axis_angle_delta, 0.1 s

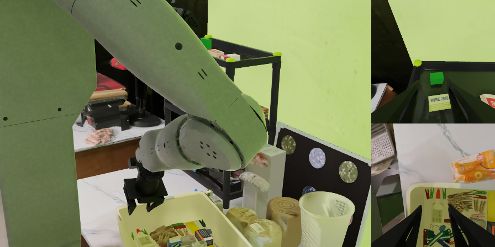R 279 25 99, -4 40 -92, 98 -17 -11, 50. L 676 358 518, 92 -3 -39, -3 -100 1, 50. Camera -230 -984 743, 51 79 -34, 84 -55 0

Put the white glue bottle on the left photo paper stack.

right position: -0.3 0.3 -0.4; rotation: 0.89 0.39 -0.23 0.3; gripper: 4.9
left position: -3.9 -0.1 0.2; rotation: 0.02 -0.52 -0.86 6.2; gripper: 5.2
